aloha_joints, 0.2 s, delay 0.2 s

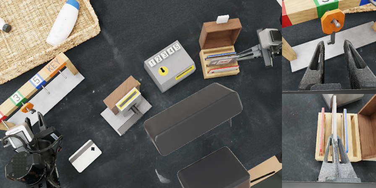R joints -30 94 -56 47 72 -110, 291 -298 80, 31 81 -49, 93 -36 -1, 4. L joints -5 82 -24 -62 3 2, 410 280 106, 91 -9 -39, -9 -100 2, 31. Camera 199 76 817, 18 -10 -98, -49 -87 0
[-0.093, 1.426, -0.420, -1.083, 0.053, 0.041, 0.33, -0.521, 1.638, -0.975, 0.812, 1.261, -1.914, 0.04]

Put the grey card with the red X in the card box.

[-0.093, 1.426, -0.420, -1.083, 0.053, 0.041, 0.33, -0.519, 1.642, -0.958, 0.778, 1.267, -1.907, 0.00]
